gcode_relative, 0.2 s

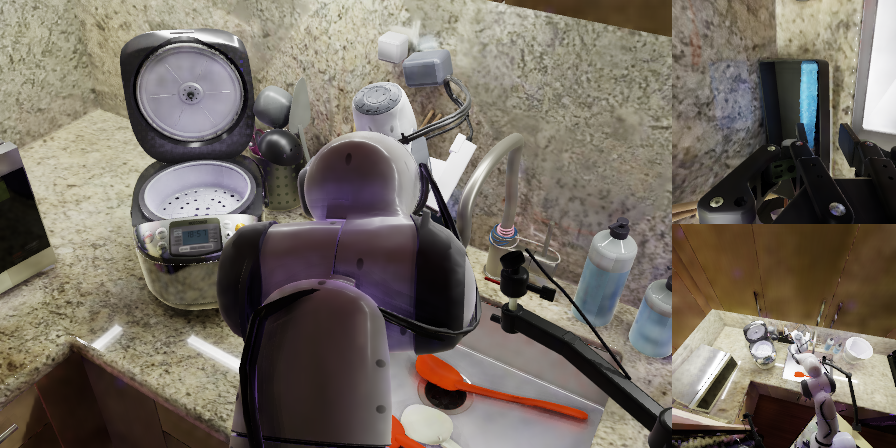R 704 -505 278, 25 -38 -89, -47 76 -46, 33. Camera -112 13 1004, 72 -32 -62, -41 -91 0

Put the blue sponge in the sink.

G91 G1 X3.6 Y-2.8 Z-7.4 A0.1 B-0.4 C-0.6 S33.5
